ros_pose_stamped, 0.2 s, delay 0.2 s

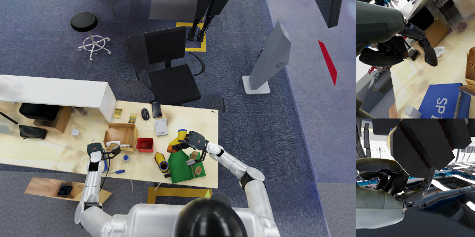R 439 -5 262, 44 68 -59, 1 65 76, 54, tips 23 86 132, 2 163 142, -23 94 76, -48 99 82, -69 120 74. L 422 521 124, 0 21 -98, -94 -32 -7, 76, tips 19 -57 74, 12 -166 143, -18 -101 65, -33 -120 76, -54 -128 64. Camera 46 55 1357, 45 -2 -89, -1 -100 2
right_pose: {position: {x: 0.4395, y: -0.0045, z: 0.2624}, orientation: {x: 0.099, y: 0.886, z: 0.404, w: 0.204}}
right_gripper: {position: 0.0542}
right_thumb: {thumb_x: 0.0235, thumb_y: 0.0857, thumb_z: 0.1317}
right_index: {index_x: 0.0022, index_y: 0.1629, index_z: 0.1419}
right_middle: {middle_x: -0.0226, middle_y: 0.0937, middle_z: 0.0760}
right_ring: {ring_x: -0.0475, ring_y: 0.0985, ring_z: 0.0822}
right_little: {little_x: -0.0690, little_y: 0.1202, little_z: 0.0739}
left_pose: {position: {x: 0.4217, y: 0.5213, z: 0.1236}, orientation: {x: -0.811, y: 0.575, z: 0.062, w: 0.086}}
left_gripper: {position: 0.0758}
left_thumb: {thumb_x: 0.0191, thumb_y: -0.0573, thumb_z: 0.0742}
left_index: {index_x: 0.0121, index_y: -0.1661, index_z: 0.1427}
left_middle: {middle_x: -0.0179, middle_y: -0.1014, middle_z: 0.0653}
left_ring: {ring_x: -0.0329, ring_y: -0.1199, ring_z: 0.0757}
left_little: {little_x: -0.0541, little_y: -0.1280, little_z: 0.0639}

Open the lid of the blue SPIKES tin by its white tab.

right_pose: {position: {x: 0.4394, y: -0.0045, z: 0.2624}, orientation: {x: 0.098, y: 0.886, z: 0.404, w: 0.205}}
right_gripper: {position: 0.0051}
right_thumb: {thumb_x: 0.0235, thumb_y: 0.0854, thumb_z: 0.1317}
right_index: {index_x: 0.0022, index_y: 0.1625, index_z: 0.1419}
left_pose: {position: {x: 0.3869, y: 0.5926, z: 0.0881}, orientation: {x: -0.810, y: 0.560, z: 0.140, w: 0.102}}
left_gripper: {position: 0.0843}
left_thumb: {thumb_x: 0.0192, thumb_y: -0.0576, thumb_z: 0.0745}
left_index: {index_x: 0.0121, index_y: -0.1655, index_z: 0.1427}
